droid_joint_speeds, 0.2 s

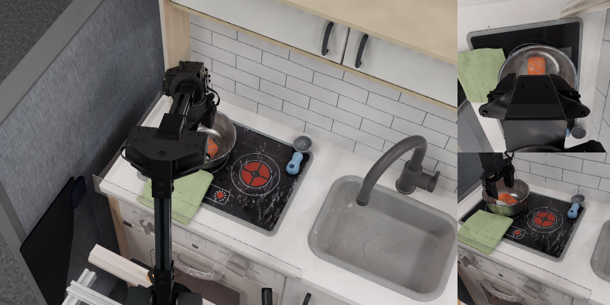R joints 22 21 8 -1 61 -62, 332 132 128, 2 -5 -100, 99 -10 3, 53. Camera -312 -254 1190, 49 25 -83, 47 -88 2

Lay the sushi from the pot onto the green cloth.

[-0.04, 0.13, 0.06, 0.06, -0.17, -0.06, 0.12]
